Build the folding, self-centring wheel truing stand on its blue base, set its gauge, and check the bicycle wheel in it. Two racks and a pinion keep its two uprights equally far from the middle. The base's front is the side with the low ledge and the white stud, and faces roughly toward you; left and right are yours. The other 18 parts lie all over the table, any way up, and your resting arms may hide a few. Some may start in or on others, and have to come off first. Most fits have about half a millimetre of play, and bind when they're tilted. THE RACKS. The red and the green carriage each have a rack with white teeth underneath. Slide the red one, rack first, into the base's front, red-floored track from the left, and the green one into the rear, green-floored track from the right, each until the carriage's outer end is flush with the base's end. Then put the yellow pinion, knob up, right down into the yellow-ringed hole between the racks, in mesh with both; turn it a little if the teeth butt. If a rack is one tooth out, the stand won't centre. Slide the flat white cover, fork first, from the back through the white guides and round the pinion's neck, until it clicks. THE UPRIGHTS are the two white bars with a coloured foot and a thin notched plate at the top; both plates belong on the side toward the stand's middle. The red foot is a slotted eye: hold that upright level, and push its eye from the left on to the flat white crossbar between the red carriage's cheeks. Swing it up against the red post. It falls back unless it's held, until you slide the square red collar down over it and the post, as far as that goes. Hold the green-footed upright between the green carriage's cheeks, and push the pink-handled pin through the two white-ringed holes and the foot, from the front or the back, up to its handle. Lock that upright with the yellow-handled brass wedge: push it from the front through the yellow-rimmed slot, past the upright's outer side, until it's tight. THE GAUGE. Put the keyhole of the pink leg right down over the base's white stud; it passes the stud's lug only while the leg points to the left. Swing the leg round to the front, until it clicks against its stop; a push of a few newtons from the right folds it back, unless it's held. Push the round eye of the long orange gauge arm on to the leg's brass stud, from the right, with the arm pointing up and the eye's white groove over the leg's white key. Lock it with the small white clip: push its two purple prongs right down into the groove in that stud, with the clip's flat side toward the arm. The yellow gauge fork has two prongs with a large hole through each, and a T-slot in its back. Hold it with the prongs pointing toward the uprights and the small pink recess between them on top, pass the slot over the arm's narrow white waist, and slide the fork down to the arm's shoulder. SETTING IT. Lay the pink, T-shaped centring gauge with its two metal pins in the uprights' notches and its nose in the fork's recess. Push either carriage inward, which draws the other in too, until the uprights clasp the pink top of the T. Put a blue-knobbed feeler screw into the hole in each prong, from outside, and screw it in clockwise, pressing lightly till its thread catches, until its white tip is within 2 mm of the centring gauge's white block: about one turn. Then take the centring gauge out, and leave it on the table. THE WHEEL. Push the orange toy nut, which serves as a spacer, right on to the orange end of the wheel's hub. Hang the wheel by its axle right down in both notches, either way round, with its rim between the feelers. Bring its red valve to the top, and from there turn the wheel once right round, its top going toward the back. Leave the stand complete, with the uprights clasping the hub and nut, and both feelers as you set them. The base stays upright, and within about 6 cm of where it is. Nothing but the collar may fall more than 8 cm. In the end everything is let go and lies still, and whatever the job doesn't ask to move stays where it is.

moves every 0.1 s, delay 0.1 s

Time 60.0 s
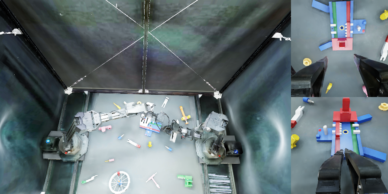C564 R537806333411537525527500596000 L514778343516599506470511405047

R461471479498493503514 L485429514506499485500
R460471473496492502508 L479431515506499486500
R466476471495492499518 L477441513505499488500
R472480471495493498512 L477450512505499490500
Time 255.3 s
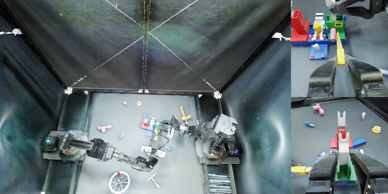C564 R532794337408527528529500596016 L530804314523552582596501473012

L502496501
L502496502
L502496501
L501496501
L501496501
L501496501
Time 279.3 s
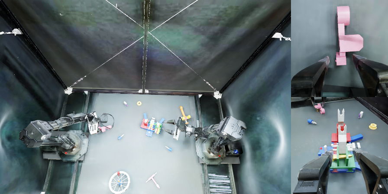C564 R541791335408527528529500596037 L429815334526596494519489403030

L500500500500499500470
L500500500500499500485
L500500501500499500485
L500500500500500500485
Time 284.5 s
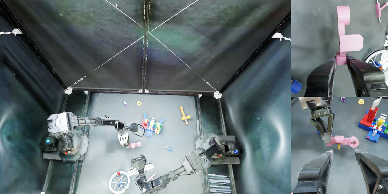C564 R496789288476541588596498527037 L484804301537580452519443420016

R492498507503503505500
R493498506502502505500
R493499506502502504500
R493498505502502504500
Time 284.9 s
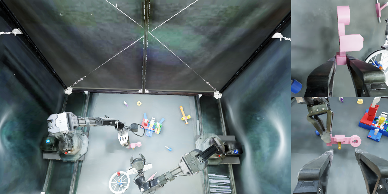C564 R496792290477539589597499525037 L484804301537580452519443420016

R493497505502502504500
R494496504502501505500
R494496504501502505500
R494495505501502504500
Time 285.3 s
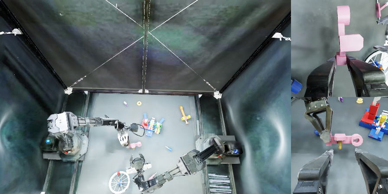C564 R495795291478538590597500524037 L484804301537580452519443420016

R494493503501501503500
R495491502501501503500
R495489501501500504500
R495489500500500504500
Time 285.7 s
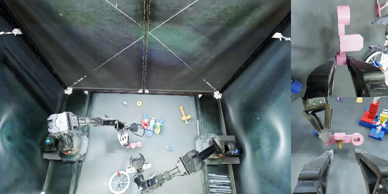C564 R495796292479537591597500523037 L484804301537580452519443420016

R495488500500500503500
R496489500
R496490501
R497491500
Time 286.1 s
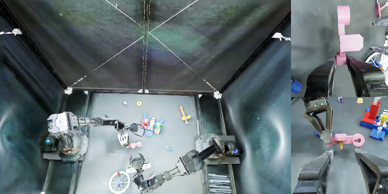C564 R494796292478536591597501523037 L484804301537580452519443420016

R498493501
R498494500
R499495500
R500496500
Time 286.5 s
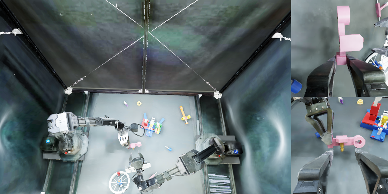C564 R494794292478536591597502522037 L484804301537580452519443420016

hold
hold
hold
hold
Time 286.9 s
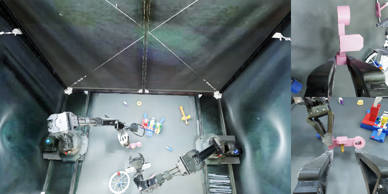C564 R494794292478536591597503522037 L484804301537580452519443420016

R499502504501500500500
R498505508
R497506513502500500500
R497508515503500499500
R499511512
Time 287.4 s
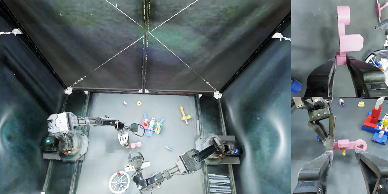C564 R492793294477535591597503523037 L484804301537580452519443420016

R501512509
R503513507
R502514507
R502514508
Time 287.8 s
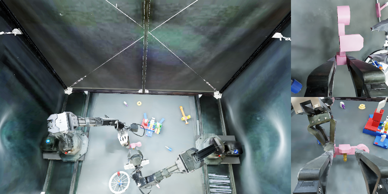C564 R491793297477534591597503523037 L484804301537580452519443420016

R502514509
R503515509
R502514509
R503514507
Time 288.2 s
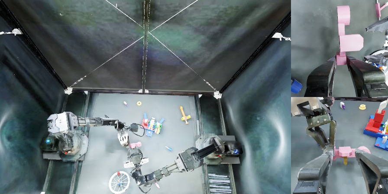C564 R490794300477534591597504523037 L484804301537580452519443420016

R504514505
R504513503
R504512501
R504513502
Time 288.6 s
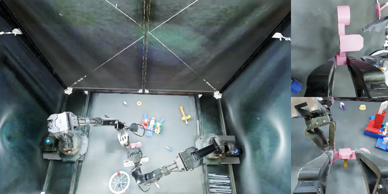C564 R491795301477534591597503523037 L484804301537580452519443420016

R503510500
R502506500
R501503500
hold
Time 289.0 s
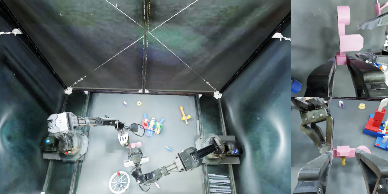C564 R491797301478533592597501523037 L484804301537580452519443420016

hold
hold
hold
R500500500499500501463
R501499500499500500463
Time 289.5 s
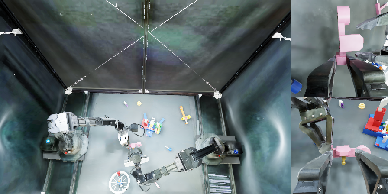C564 R491797301478533592597502523025 L484804301537580452519443420016

R501499500500500500476
R500499500500500500476
R500499500500500500476
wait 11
L500500500500500500514
L499499500500500500511
L500500500500500500509
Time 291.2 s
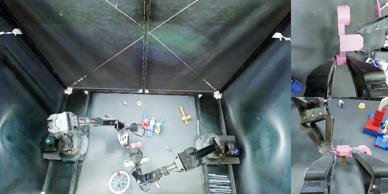C564 R492798301478534592597501522025 L484804301537579452519443420026

R499498500
R499497501
hold
R499498500 L497495502
R498498499 L495490506
L493484510
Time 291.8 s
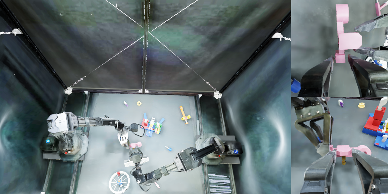C564 R492798301478533592597501523025 L483802301536580451518443420026

L492480515
L491478517
L491477517
L494484512
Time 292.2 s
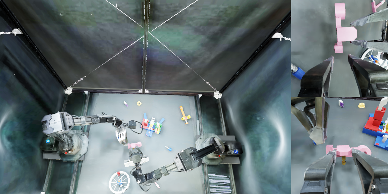C564 R491798301478533592597501523025 L480797305536580451518443420026

L498492507
L500498503
L501499502
L501498503
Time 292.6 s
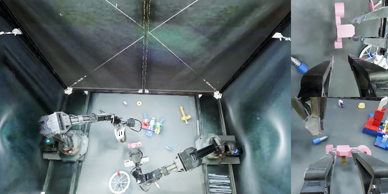C564 R491797301478533592597501523025 L479794306536580451518443420026

L501499503
L500499502
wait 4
L491489504
L481478508
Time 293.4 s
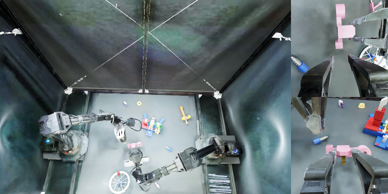C564 R491797301478533592597501523025 L478793307537580452518443420026

L482480507
R501495501497501500490 L475484499
R501491502495502500490 L468487491
R501487503493503501490 L462484488
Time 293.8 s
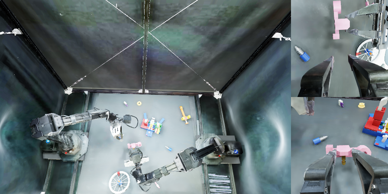C564 R492797301479535591597501522025 L473785309538579453518443420026

R503487507490505501490 L460486486
R505487511488506501490 L460488485
R506487513487507501490 L459491483
R508490517486507500490 L460503484
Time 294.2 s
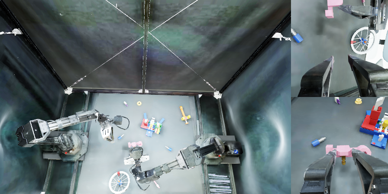C564 R493792303484546587599505516025 L458777304538579453517444419026

R511493519485507499490 L460516484498500503500
R510495517487506500490 L468519487498500503500
R513498521486507499490 L481514492
R516500524484508499490 L491510495
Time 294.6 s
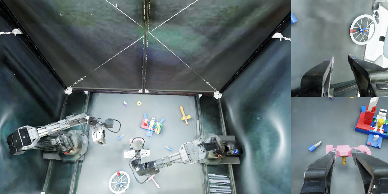C564 R495789308489558581599508508025 L449780301538579453519443420026

R518501528481509499490 L496507497
R518501531481510499490 L497507497
R519504530481510499490 L497507497
R518504528481510499490 L497506497
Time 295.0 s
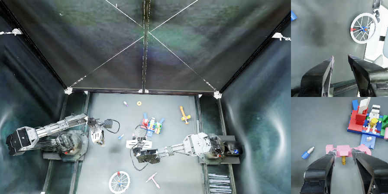C564 R501788319497575566600508495025 L448781300538580453519443420026

R518505526480510499490 L498505498
R517507526480509499490 L499504499
R516511523480509500490 L499503499
R515514520481509500490
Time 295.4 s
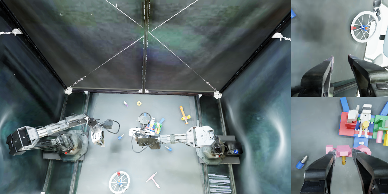C564 R506789329504588547598505483025 L447782300537580452519443420026

R510511512487507499490
R507513506489506499490
R505516501489504500490
R504518502490504500490
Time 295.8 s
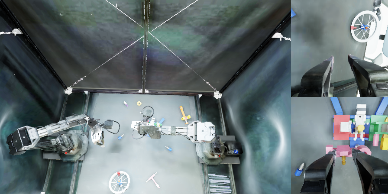C564 R509791332506594533597503475025 L447782300536580452519443420026

R504518504491504499490
R504516503493503498490
R504518500496502498490
R502518498498501498490
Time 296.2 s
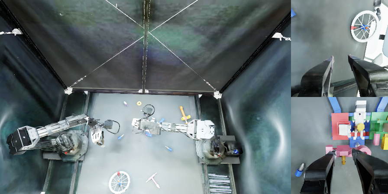C564 R509793334506596527596502472025 L447782300536580452519443420026

R502519498
R503521498
R504519498
R504515499
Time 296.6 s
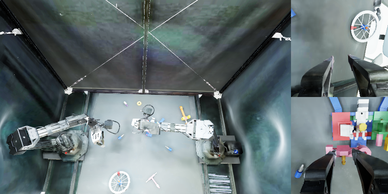C564 R509796334506596526596502472025 L447782300536580452519443420026

R504513498
R504513498
R504513498
R504513498
R503509498
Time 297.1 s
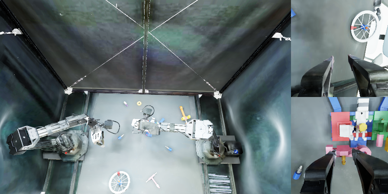C564 R509798334507596526596501472025 L447782300536580452519443420026

R502506499
R501503499
hold
hold
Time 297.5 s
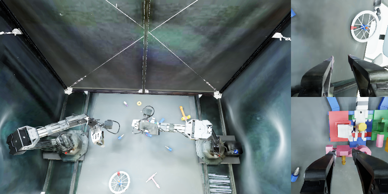C564 R510799333508596525596500471025 L447782300536580452519443420026

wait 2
R500502500
R500506502
R500505501
R500506501
R501508501
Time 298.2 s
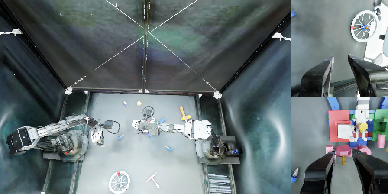C564 R509801333508596525596500471025 L447782300536580452519443420026

R501506501
R501503501
R501501501
hold
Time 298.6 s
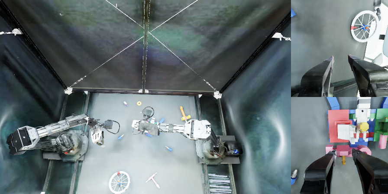C564 R510802333508596525596500471025 L447782300536580452519443420026

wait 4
R500500501
R499501501
hold
R498501500
R499502499
R499502500
R500505500
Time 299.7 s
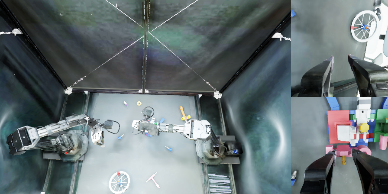C564 R510803333508596525596500471025 L447782300536580452519443420026

R500509500
R500511500
R500511499
R500508500
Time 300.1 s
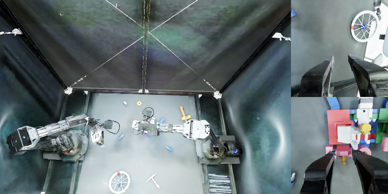C564 R510806333508596525596500471025 L447782300536580452519443420026

R500507499
R500507500
R500508500
R500506500
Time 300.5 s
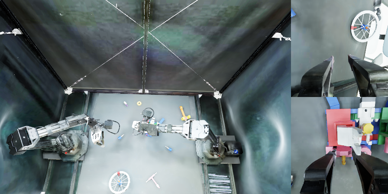C564 R510808333508596525596500471025 L447782300536580452519443420026

R500505500
R500503500
hold
hold
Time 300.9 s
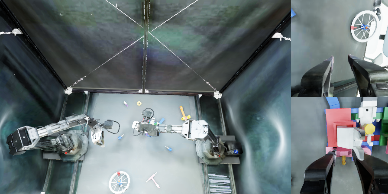C564 R510809333508596525596500471025 L447782300536580452519443420026

hold
hold
R500502499
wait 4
R499501497500492500490
R497500495501485500490
R496499493501480500490
R496500492500479501490
R497499492500478500490
